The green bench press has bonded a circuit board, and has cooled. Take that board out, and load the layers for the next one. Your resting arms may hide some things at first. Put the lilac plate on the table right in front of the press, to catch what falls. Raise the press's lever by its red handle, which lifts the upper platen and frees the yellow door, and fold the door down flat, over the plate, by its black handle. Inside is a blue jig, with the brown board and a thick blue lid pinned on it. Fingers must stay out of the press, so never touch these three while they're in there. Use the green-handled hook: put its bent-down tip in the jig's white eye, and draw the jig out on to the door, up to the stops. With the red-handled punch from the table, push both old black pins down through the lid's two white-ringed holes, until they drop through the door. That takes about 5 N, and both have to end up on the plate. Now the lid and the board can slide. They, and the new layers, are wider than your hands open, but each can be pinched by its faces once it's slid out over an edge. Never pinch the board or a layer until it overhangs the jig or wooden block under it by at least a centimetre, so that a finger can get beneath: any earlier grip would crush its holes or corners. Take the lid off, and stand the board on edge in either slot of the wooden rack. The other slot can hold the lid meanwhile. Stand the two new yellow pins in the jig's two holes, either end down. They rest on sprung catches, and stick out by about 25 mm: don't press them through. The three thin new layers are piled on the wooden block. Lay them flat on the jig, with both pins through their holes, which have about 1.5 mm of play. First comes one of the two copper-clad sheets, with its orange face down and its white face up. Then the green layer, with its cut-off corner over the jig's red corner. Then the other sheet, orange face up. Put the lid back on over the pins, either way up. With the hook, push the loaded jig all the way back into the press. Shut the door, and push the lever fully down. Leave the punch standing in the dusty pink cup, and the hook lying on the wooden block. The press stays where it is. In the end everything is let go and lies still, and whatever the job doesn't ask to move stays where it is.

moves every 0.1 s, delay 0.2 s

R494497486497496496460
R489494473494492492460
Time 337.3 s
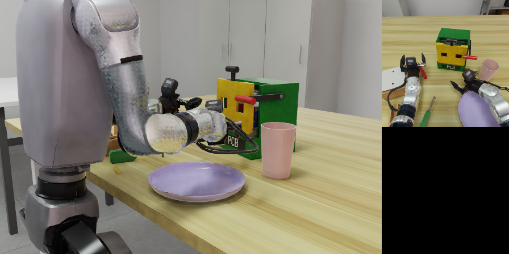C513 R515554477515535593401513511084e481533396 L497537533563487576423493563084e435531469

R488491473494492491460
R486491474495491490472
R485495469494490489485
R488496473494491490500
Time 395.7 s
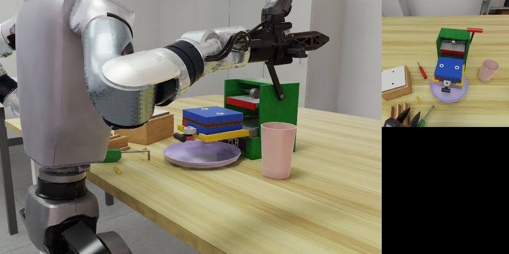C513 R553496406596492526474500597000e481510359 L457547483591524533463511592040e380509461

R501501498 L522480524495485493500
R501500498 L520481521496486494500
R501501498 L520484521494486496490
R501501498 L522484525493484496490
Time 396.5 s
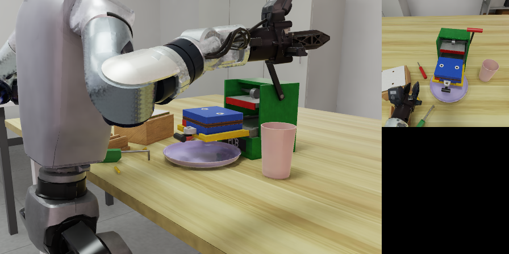C513 R553496405597492525475501597000e480509359 L472536499577520561436527572031e392522466

L521508519482489510500
L516516516481492514500
Re501495498 L515518513481494514500
Re501494498 L513520511480496515500
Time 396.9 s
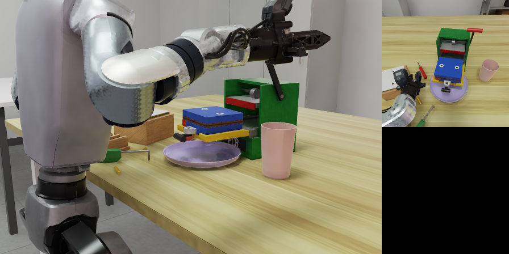C513 R553496405597492525475501597000e480509359 L480536506565537566424534556031e406528473

L513519510480496514500
L513518511480496514500
L514518510481496513500
L514517510481496513500
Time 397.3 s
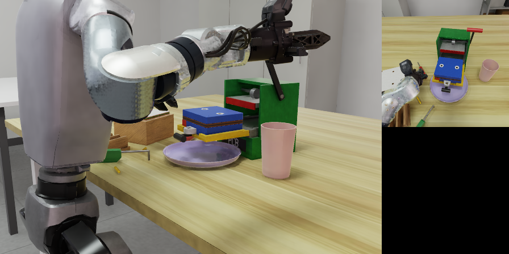C513 R553496405597492525475501597000e481508358 L485543510553562558415530544031e418527480

L514517510481496513500
L515516510480496513500
L515516509481496513500
L510510505487497508500e530487501
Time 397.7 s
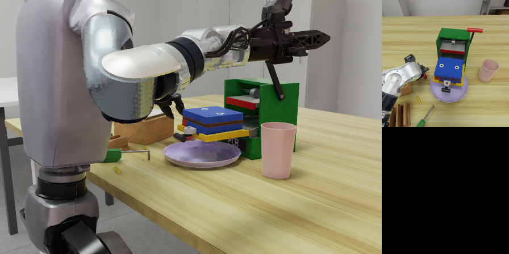C513 R553496405597492525475501597000e481508358 L490550514537581544409523534031e430523484

L507510502492499504500e520495496
L506507503497499501500
L507504507499499500500
L510502505
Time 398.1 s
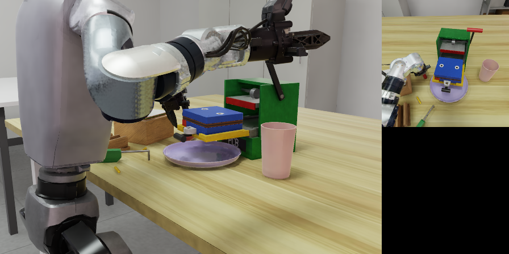C513 R553496405597492525475501597000e481508358 L491557515526591531405517528031e439519485

L511500504499500498500
L511499502
L511498502500501498500
Re501495498 L511498502500501498500
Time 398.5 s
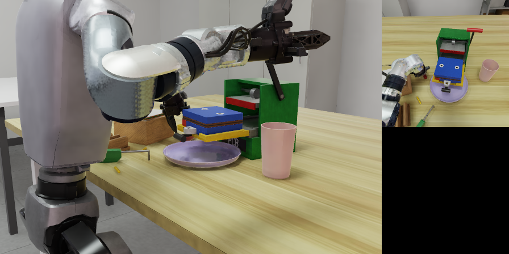C513 R553496405597492525475501597000e481508358 L491561516524593529405516526031e441518485

Re501494498 L511496502
L510494502
L510492501
L511490501501501497500e508498498
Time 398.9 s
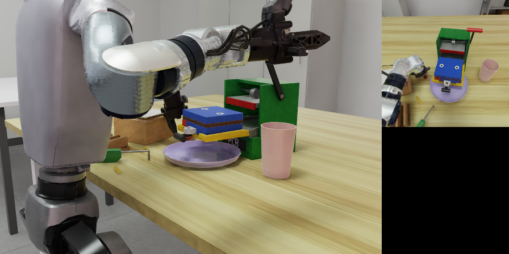C513 R553496405597492525475501597000e481507358 L491564516522593528405515525031e442518485

L511489501501501497500
L510489502
L509488504502500497500
L507492501
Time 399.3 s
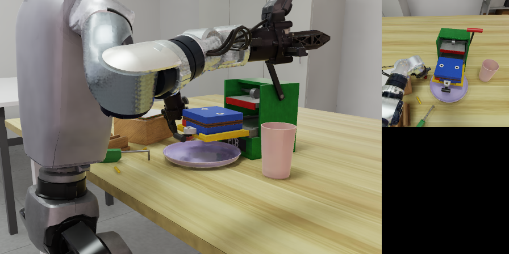C513 R553496405597492525475501597000e481507358 L492564516523593528405516526031e443518485

L504495500
L503496500
L502498500
hold
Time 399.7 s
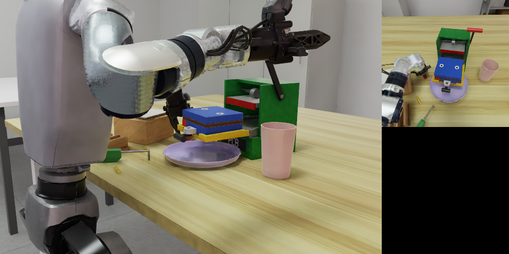C513 R553496405597492525475501597000e481507358 L494562517524593529405517526031e444517485

hold
hold
L501503500
L501506501
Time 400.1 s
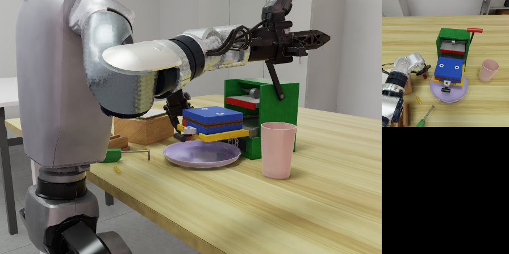C513 R553496405597492525475501597000e481507358 L494562517525592529405517526031e444517485

L500507501
L500508501
L500508501
L500508500
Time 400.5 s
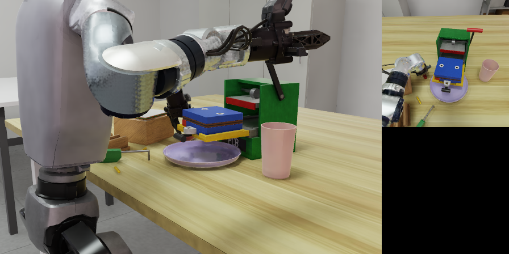C513 R553496405597492525475501597000e481507358 L494563517525592529405518526031e444517485

L499508500
L500509501
L500507501
L499507501
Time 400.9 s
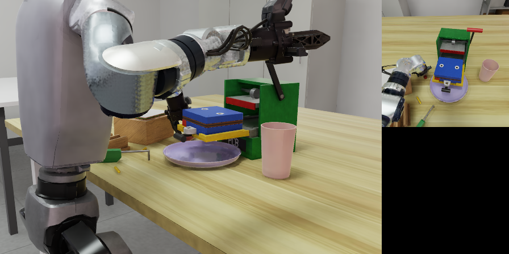C513 R553496405597492525475501597000e481507358 L495565517526592529405518526031e445516485

L498508500
L499509500
L499509500
L498509500
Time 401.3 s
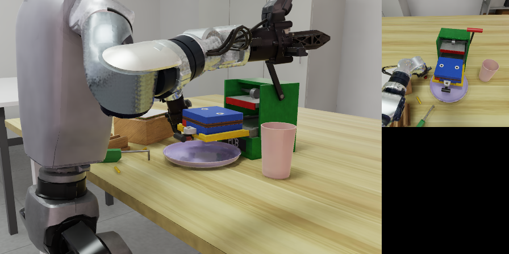C513 R553496405597492525475501597000e481507358 L495567517526592529405518526031e445516485

L500500500500500500500
L500500500
hold
hold
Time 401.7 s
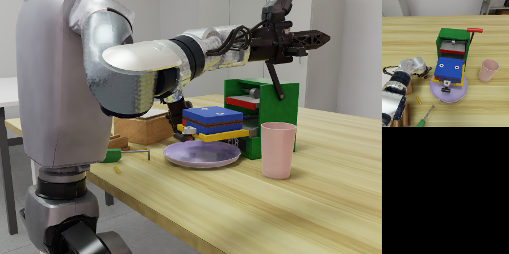C513 R553496405597492525475501597000e481507358 L496568518526592529405519526031e446516485

hold
L499500500
L499500500500500500469
L500500500500500500469
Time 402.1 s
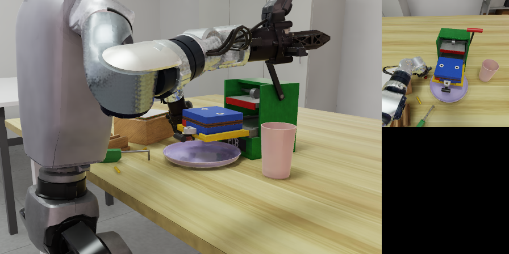C513 R553496405597492525475501597000e481507358 L496568518526592529405518526031e446515485

L500500500500500499482
L499500500500500500482
L500500500500500500482
hold
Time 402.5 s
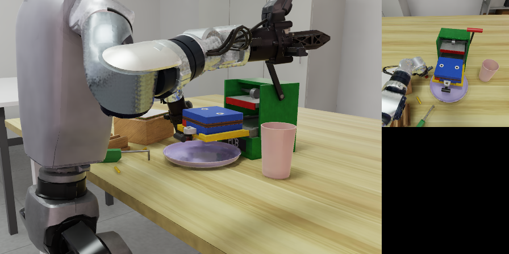C513 R553496405597492525475501597000e481507358 L496568518526592529405518526018e446515485

hold
hold
hold
R501492487 L501487503502500499490
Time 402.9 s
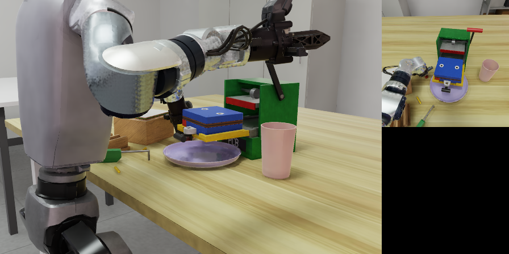C513 R553496405597492525475501597000e480506357 L495568518526592529405518526018e446515485

R503485474 L501475505503501499490
R503479469 L503468505503501497490
R504476469 L505466511507503496490
R504477468 L507465517510504495490
R504477466 L507464521512505495490
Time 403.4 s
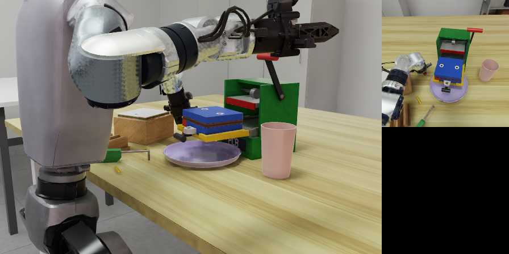C513 R554492397597493525475501597000e476503355 L496560520527591533406518528018e445515486

R502483476 L505474515509504496490
R501490487 L505474515510504496490
R500496495 L506470518511504496490
R500500496 L507463523514505495490
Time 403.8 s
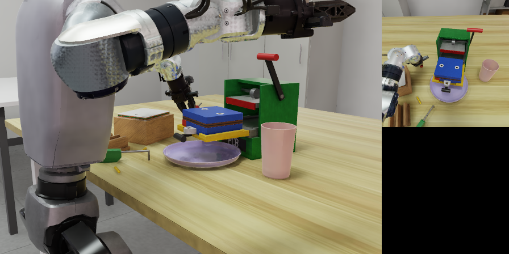C513 R555486388597492525475501597000e473500353 L498549526534585541408520535018e444512488

R500500497 L505474516510504497490
R500500497 L505475515510504497490
R500500497 L506471517511504496490
R500500498 L506464522514505495490
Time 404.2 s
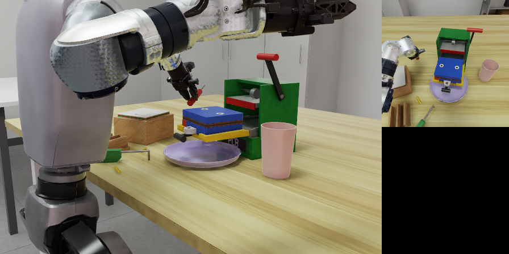C513 R555485388596492525475501597000e472500353 L500539532540577550411519542018e443509491

L505475514509503496490
L506474511510505496490
L507468511512506495490
L507466512513507496490
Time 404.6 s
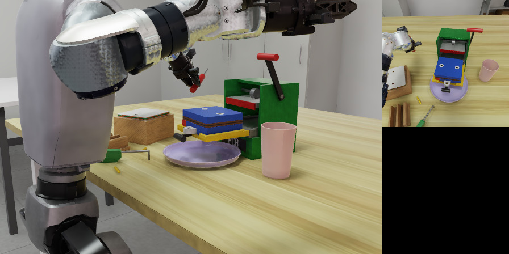C513 R555485387597492525475501597000e472500353 L502529538546568557414517549018e443505493

L508464507514508495490
L509462505516510495490
L507469503513508496490
L508468499513509496490
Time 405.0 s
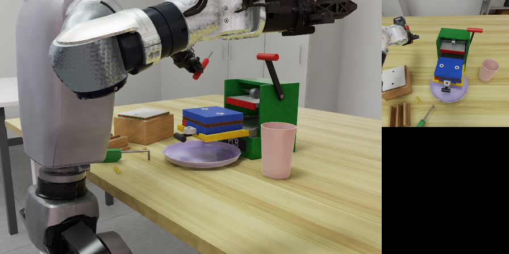C513 R555485387597492525475501597000e472500353 L504518541555556562420514559018e442501495

L510464495515511494490
L507471496512508495490
L508470493512509495490
L509466491514511495490
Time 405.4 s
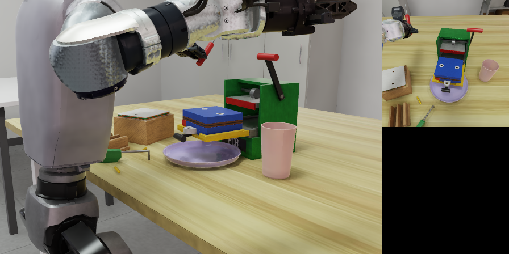C513 R555485387597492524475501597000e472500353 L507508540565543562429507570018e439499496

L511459488518513494490
L512458486518514494490
L511460484518514494490
L509462484518514494490
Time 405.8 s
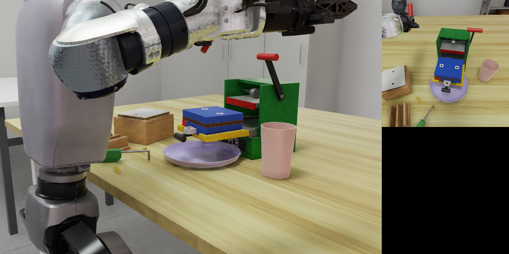C513 R555485387597492524475500597000e472500353 L511497536576530558440498580018e437497497

L509467481519515495490
L508468480519515495490
L507472477519514496490
L506475476519514496490
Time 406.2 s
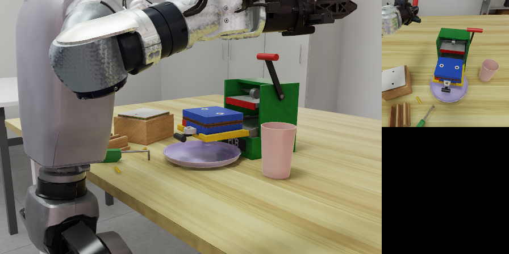C513 R555485387597492524475500597000e472500353 L515486529587515546456482588018e435494498

L506479474519514496490
L505481473519514497490
L504484471519514497490
L503487471519514498490
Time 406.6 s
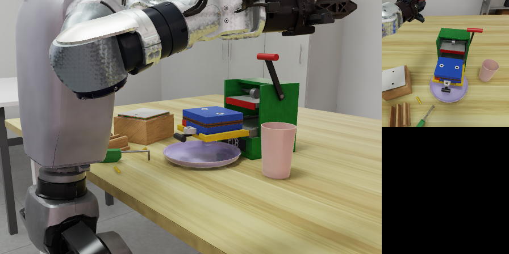C513 R555485387597492524475500597000e472500353 L518480520595504531473463589018e433493499

L503487470520514498490
L503489470520513498490
L503489470520513498490
L502489471519513498490
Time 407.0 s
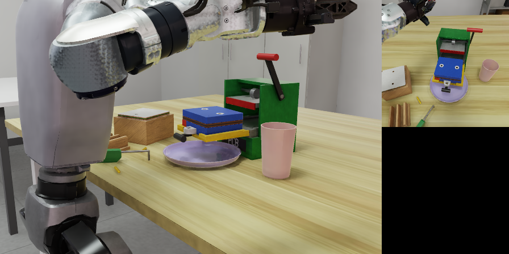C513 R555485387597492524475500597000e472500353 L520477508599500513489444582018e432492499

L501491473520513499490
L500493474520513499490
L500496477521512500490e502500500
L499498479521510500490
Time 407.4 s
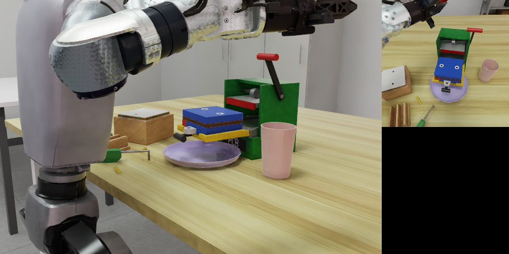C513 R555485387597492524475500597000e472500353 L521476497600500495503427568018e432491499

L498500481521509501490
L497502482521509501490
L497506485522508502490
L496508487522507502490
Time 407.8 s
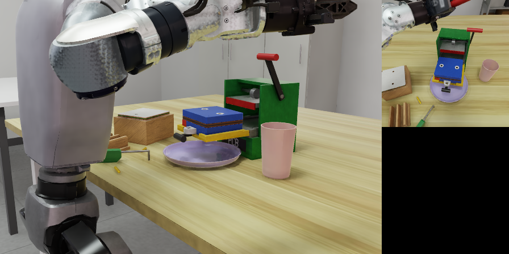C513 R555485387597492524475500597000e472500353 L521478488598506481515413547018e432490499

L495510488522506503490
L495511489522506503490
L495511489522506503490
L496511490522506503490
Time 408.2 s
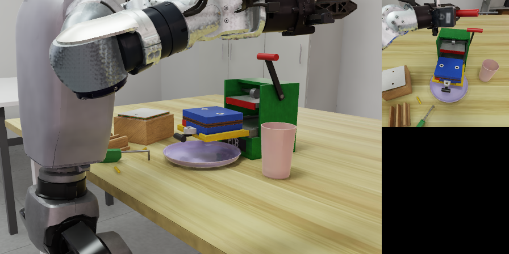C513 R555485387597492524475500597000e472500353 L520483482595518474524405520018e432488499

L496511490523506503490
L496512491523506503490
L496512492523505503490
L496511493522504503490
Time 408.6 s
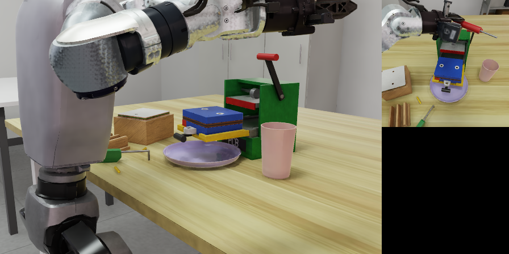C513 R555485387597492524475500597000e472500353 L518489477590532472531405492018e432485499

L497510495522503503490
L498509497523503502490
L500508499523502501490
L501508499523501500490
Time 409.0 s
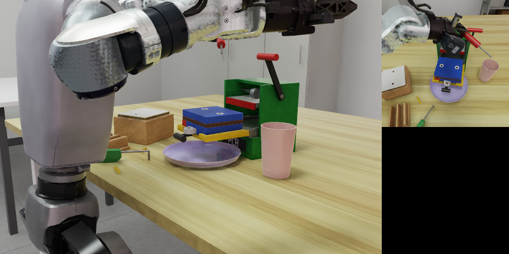C513 R555485387597492524475500597000e472500353 L516495473586545476535414464018e434483499

L501506502523499500490
L502505504524498499490
L503503506524497498490
L504503507524497497490
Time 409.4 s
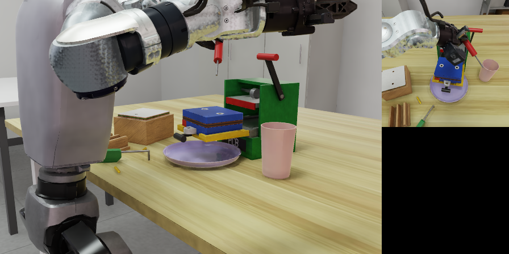C513 R555485387597492524475500597000e472500353 L515499472584553487537429440018e436481498

L504501508523497496490
L504501508523497496490
L504500508523497496490
L504500508524496496490
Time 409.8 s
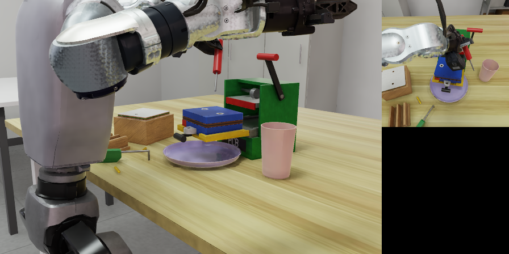C513 R555485387597492524475500597000e472500353 L515503473583555504537449422018e439479497

L504500508524496496490
L504500508523496496490
L504499508523497496490e513507496
L505499507523497496490e513507495
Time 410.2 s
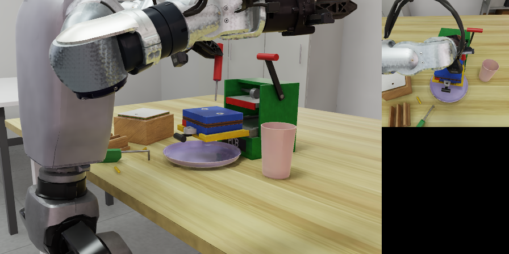C513 R555485387597492524475500597000e472500353 L515506475583551522540474412018e443479496

L504501505518498496490
L504502505511498496490
L503502504506498496490
L504502502504499497490
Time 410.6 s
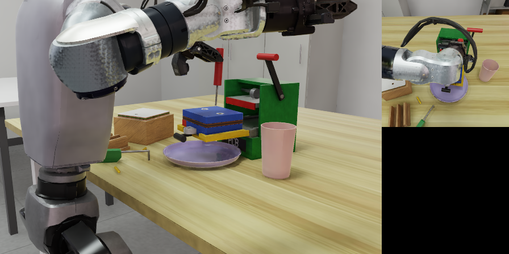C513 R555485387597492524475500597000e472500353 L515508476583543535540495409018e447481494

L504501502504499497490
L504502503503499497490
L503501502502499497490
L503498502501499496490
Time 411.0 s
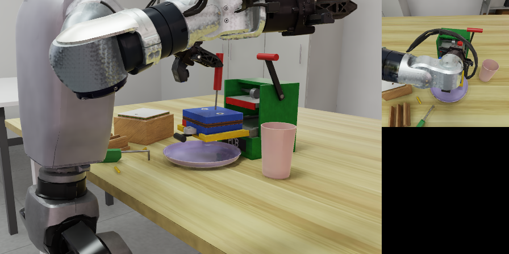C513 R555485387597492524475500597000e472500353 L515511477583541537541501409018e448483494

L504495501501499496490
L504495501500499497490
L504495501
L503494501499499497490
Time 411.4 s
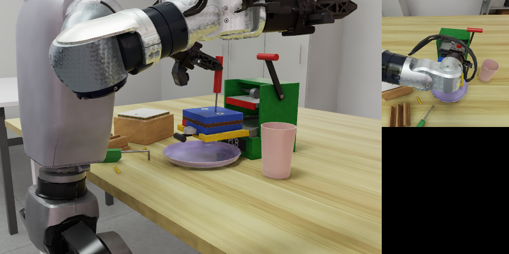C513 R555485387597492524475500597000e472500353 L515513477583539539541503409018e448484494

L503495500
L502495500
L501497500
hold
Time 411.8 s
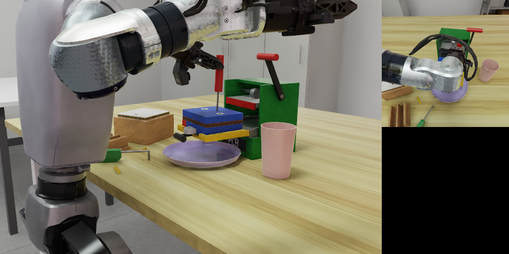C513 R555485387597492524475500597000e472500353 L516512477584538539542501409018e448484494

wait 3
L501502500
L502504501501500499490
L502505501
L501506501
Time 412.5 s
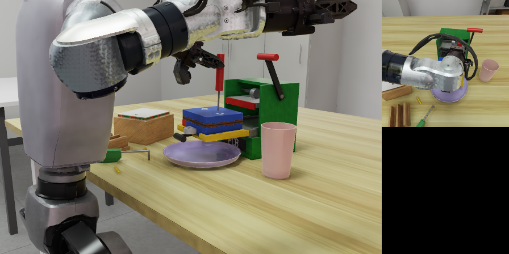C513 R555485387597492524475500597000e472500353 L516511477584537539542501409018e448484494

L500507500
L500507500
L499507500
L499507500
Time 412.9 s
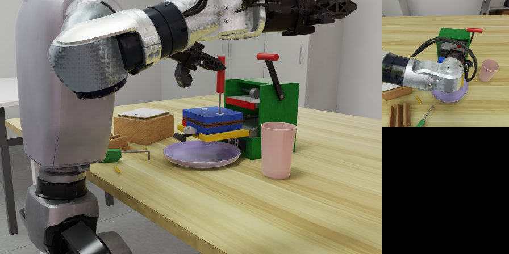C513 R555485387597492524475500597000e472500353 L517513477585536539542501409018e449486494

L499507500
L498509500
L497510500
L497512500
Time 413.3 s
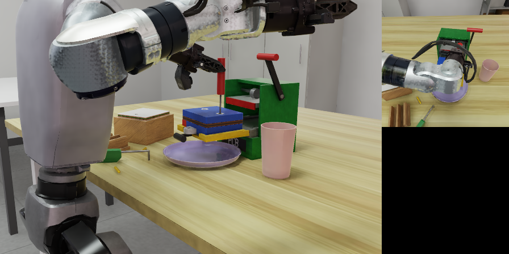C513 R555485387597492524475500597000e472500353 L517514477585535539542500409018e449487494

L498512499
L498512499
L499512500
L499512500
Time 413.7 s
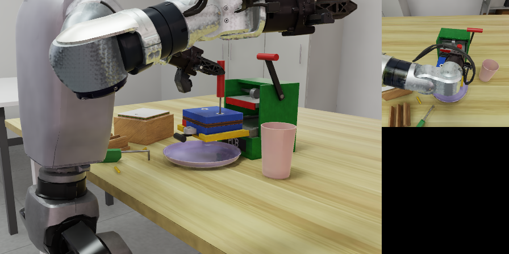C513 R555485387597492524475500597000e472500353 L517516477585535539542500409018e449488494

L500509500
L499506500
L499505499
L498505500
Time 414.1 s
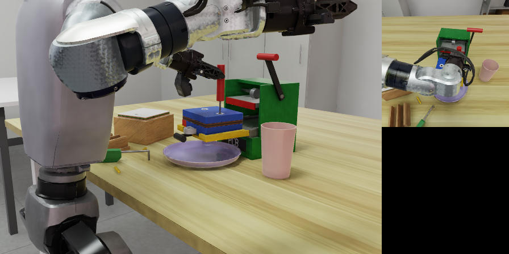C513 R555485387597492524475500597000e472500353 L517518478585535540542500409018e449489493

L499505500
L499505500
L499504500
L499503500
L499502500
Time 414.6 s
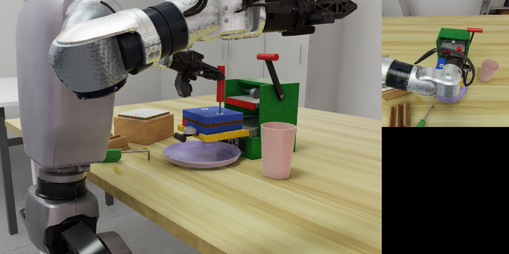C513 R555485387597492524475500597000e472500353 L517518477585535540542501409018e449490493

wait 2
L500503500
L500504499
L501505499
L501505499
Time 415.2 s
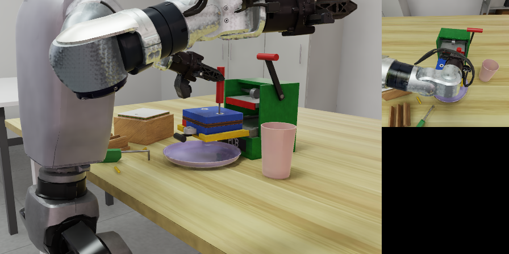C513 R555485387597492524475500597000e472500353 L516519477584536540542501409018e449490493

L501506500
L501507499
L501507500
L501506500
